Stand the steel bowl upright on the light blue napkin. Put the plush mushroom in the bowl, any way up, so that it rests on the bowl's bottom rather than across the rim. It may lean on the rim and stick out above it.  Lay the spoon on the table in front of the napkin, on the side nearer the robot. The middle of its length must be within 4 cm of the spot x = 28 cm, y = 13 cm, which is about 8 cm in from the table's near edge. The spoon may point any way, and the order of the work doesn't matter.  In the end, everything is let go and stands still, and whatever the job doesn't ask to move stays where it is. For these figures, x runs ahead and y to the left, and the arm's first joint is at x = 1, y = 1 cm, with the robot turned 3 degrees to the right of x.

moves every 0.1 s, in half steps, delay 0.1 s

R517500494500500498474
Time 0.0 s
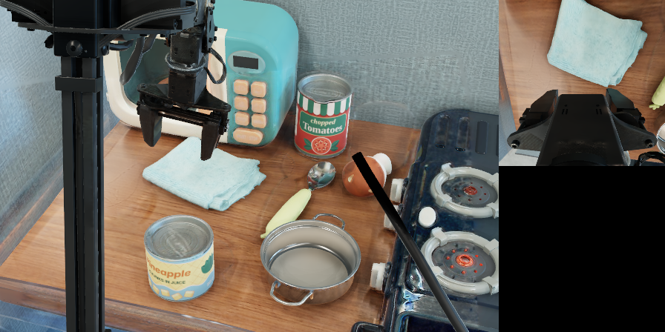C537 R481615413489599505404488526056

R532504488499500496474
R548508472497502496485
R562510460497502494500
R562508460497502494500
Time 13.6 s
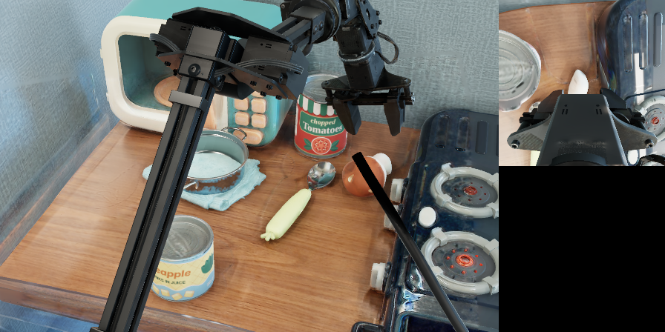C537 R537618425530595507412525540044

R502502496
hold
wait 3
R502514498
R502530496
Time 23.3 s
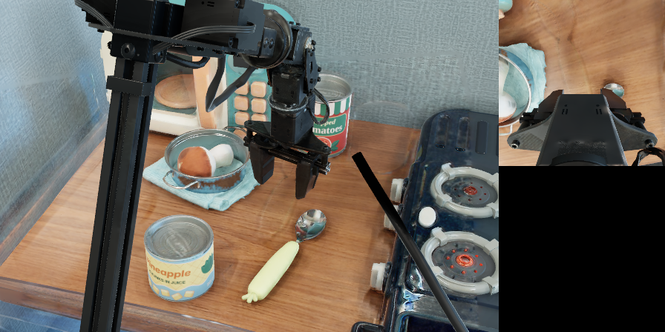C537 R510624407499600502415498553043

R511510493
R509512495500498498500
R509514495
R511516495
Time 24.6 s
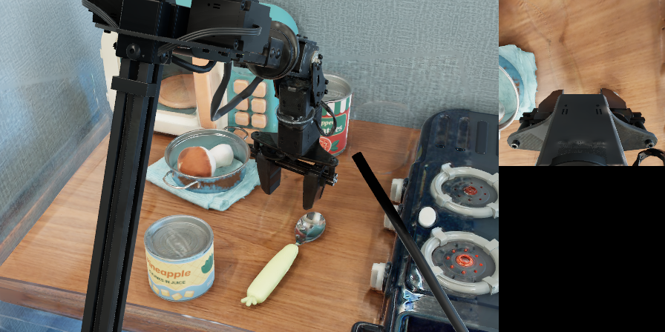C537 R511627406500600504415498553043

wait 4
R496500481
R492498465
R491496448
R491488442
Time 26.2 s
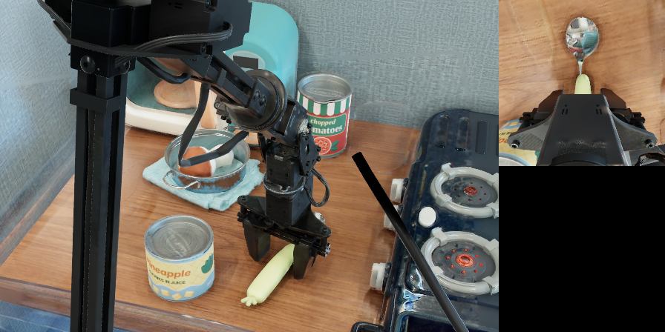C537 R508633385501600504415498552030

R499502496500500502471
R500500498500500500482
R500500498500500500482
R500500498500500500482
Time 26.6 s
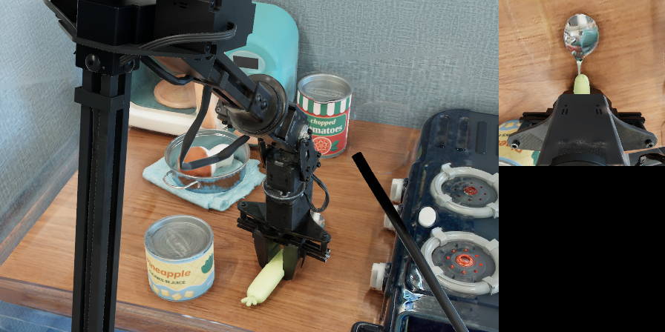C537 R508633384500600503415498552019

R498488498
R498474498
R500454502
R500438502
R503442506
R505454507
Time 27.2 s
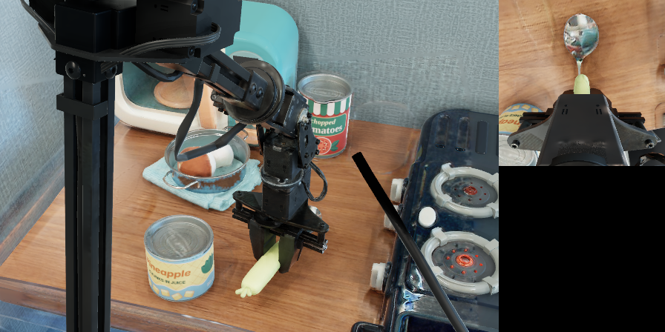C537 R506626382498600501415498552019

R503472506
R503486506
R503490506
R501492506
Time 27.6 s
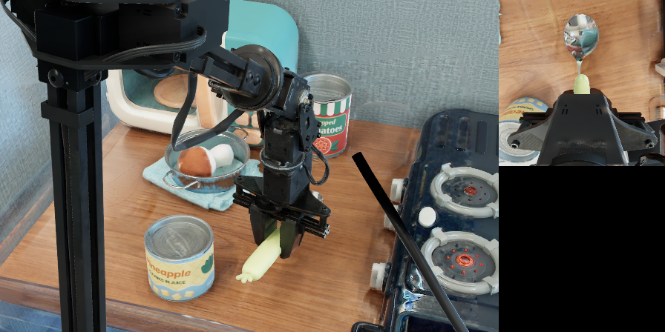C537 R507624382499600501415498552019

R501492506
R503492506
R502496502
hold
hold
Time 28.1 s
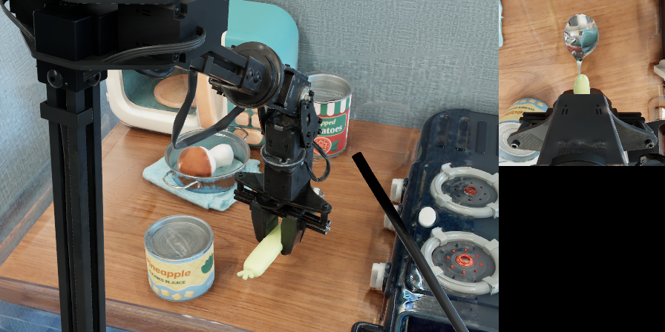C537 R507623383499600502415498552019

hold
R500480502
R500462502
R479442505502510498490
R455430508502520498490
R434448514502520498490
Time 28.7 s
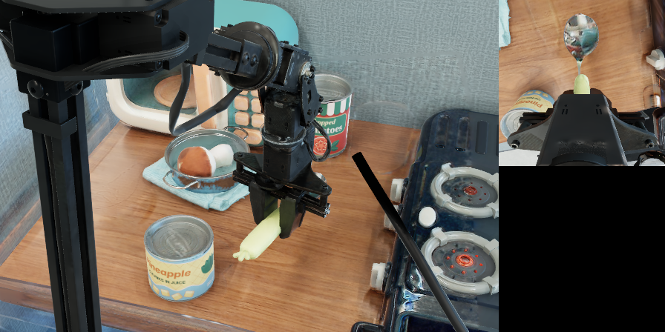C537 R505613382498600501421498561019

R421476518504514499490
R415492517502512500490
R440498508
R441504506500504500490
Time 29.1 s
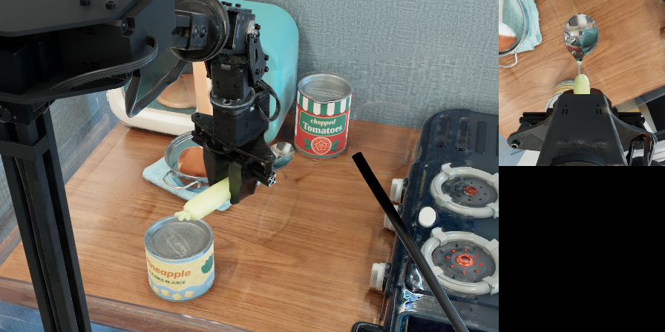C537 R492609387500600505429497570019

R429508505498514500490
R414508507498514500490
R439506504
R439510504498504502490
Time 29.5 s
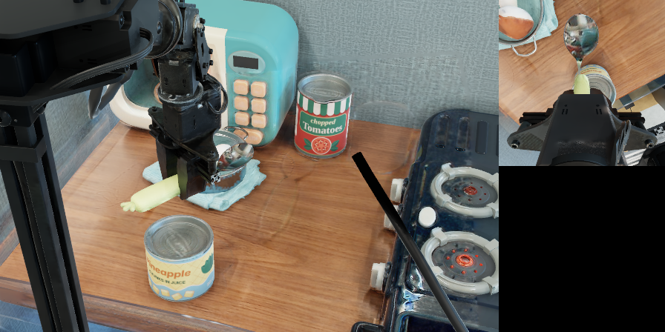C537 R481609388499600504438497578019

R431516507498514500490
R416518507498514500490
R439514504
R451532504500504500490
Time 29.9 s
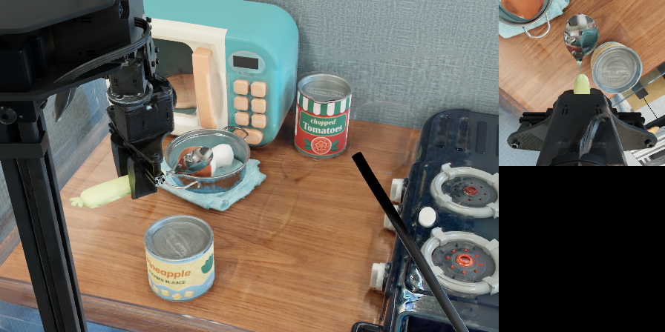C537 R470610389499600503445497584019

R451552508500514500490
R445562505496514499490
R462566497494510499490
R481564493494506499490
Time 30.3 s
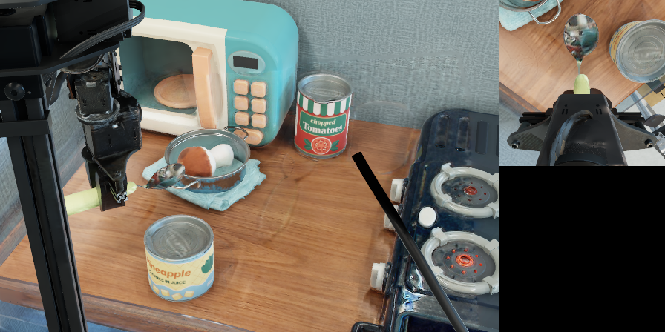C537 R463619393500600505456495590019

R493556493496504499490
R497548494496506499490
R497538494496504499490
R497528494
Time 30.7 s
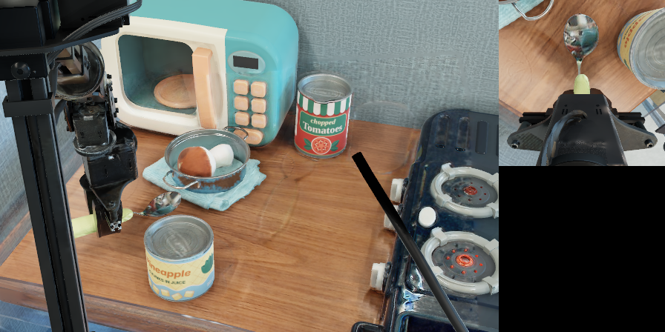C537 R463627393500600505460496591019

R495524493
R497522494
R497522496
R497524494
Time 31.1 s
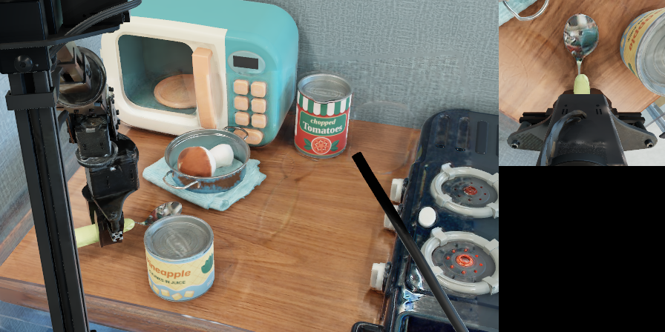C537 R463630393500600505460496591019

R499524494
R499520494
R497514492
R497510492
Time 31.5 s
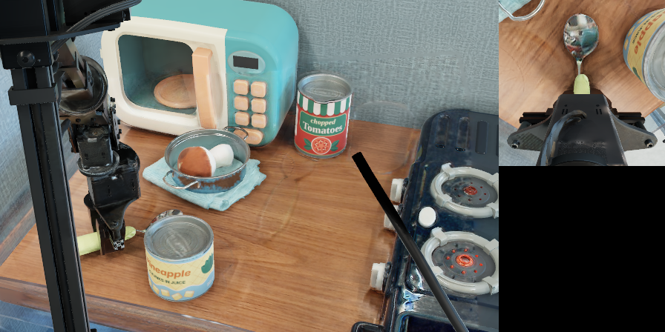C537 R463632393500600504460496592019

R497506496
R497508494
R497506494
R499506494
R499502496
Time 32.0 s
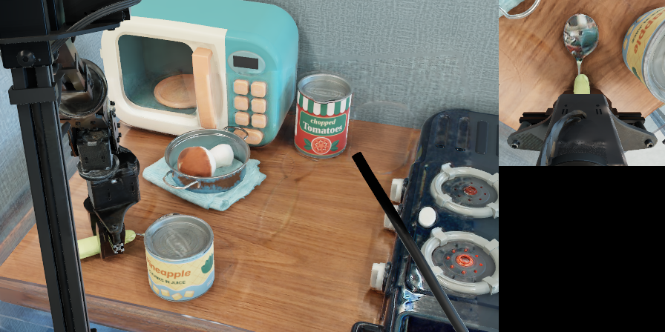C537 R463633393500600503460497591019

hold
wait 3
R500500502500502500518
R500500500500502500518
R500500500500500500515
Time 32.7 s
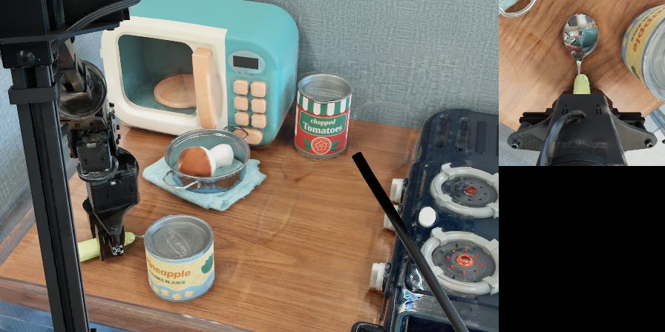C537 R463633393500600503460497592035

hold
hold
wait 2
R500480500
R500462500
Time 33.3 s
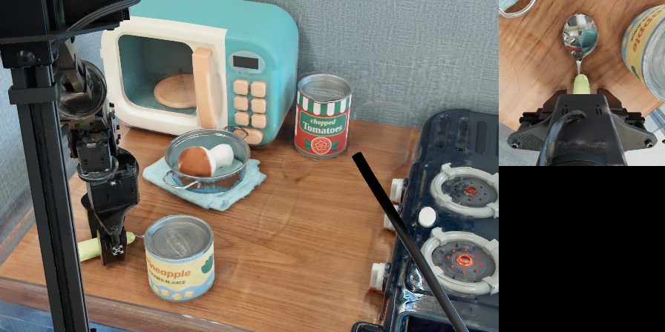C537 R463633392500600503460497592036

R500430502502500500520
R499406504504500501520
R497414508506500501511
R498432512506502501500
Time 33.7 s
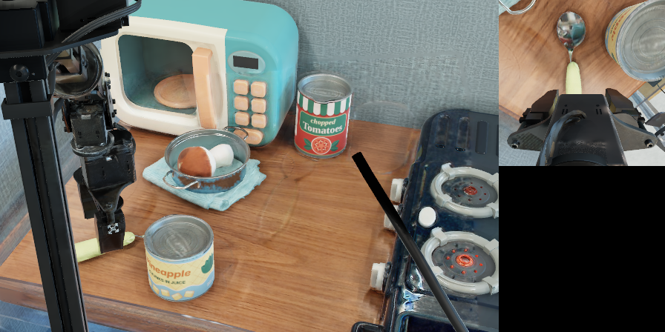C537 R463621391500600500460500592055

R497464506
R499482506
R499492504
R499494504
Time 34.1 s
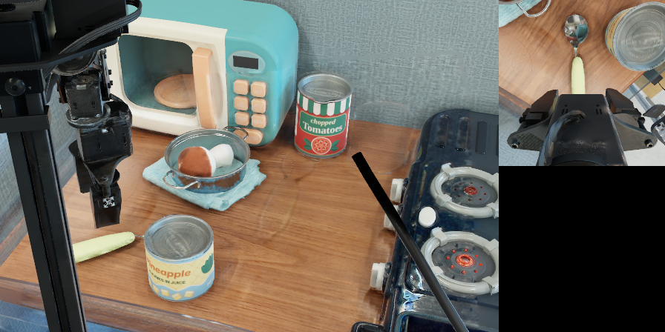C537 R462617391500600501461499592055

R499492504
R500494502
R500494502
hold
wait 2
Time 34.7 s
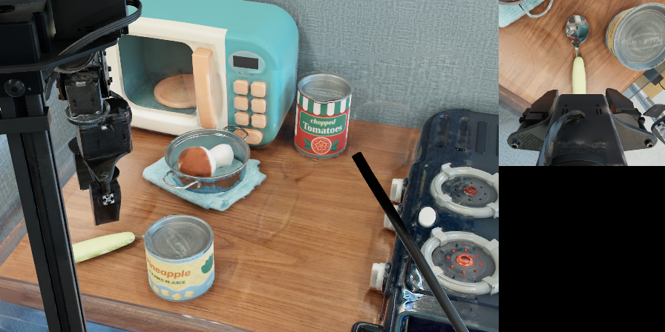C537 R462616391500600501461499592055

hold
hold
hold
hold
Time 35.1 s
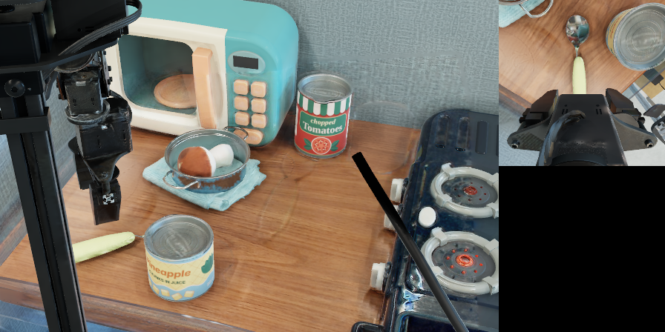C537 R462616391500600501461499592055

hold
hold
hold
hold
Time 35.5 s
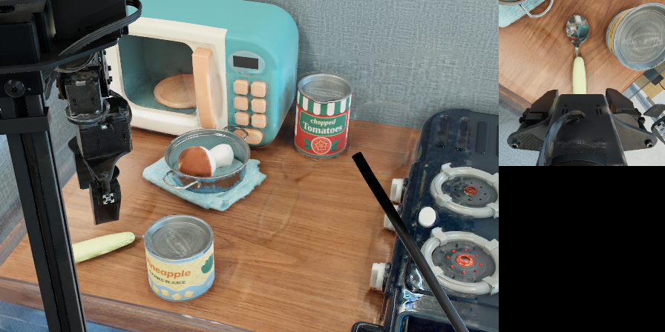C537 R462616391500600501461499592055

hold
hold
hold
hold
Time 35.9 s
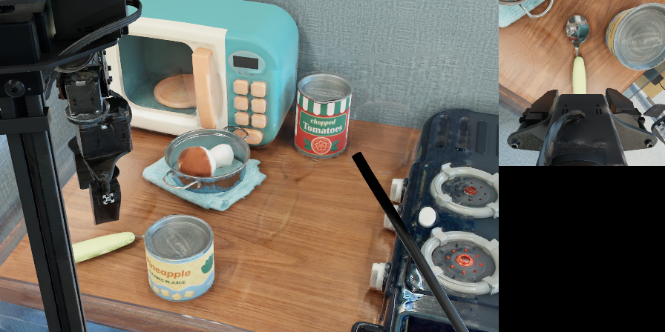C537 R462616391500600501461499592055

done
